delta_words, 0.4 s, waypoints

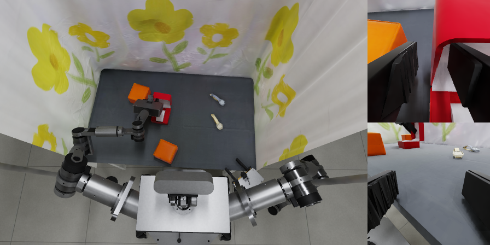R 264 1279 155, -62 14 77, 78 0 63, 72. L -174 1208 526, 15 66 73, 98 -2 -18, 32. Camera 1301, 0 95 30, 100 0 0

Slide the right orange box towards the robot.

R right 0 close 1 L left 6 up 4 near 36 tipaway 0 close 1
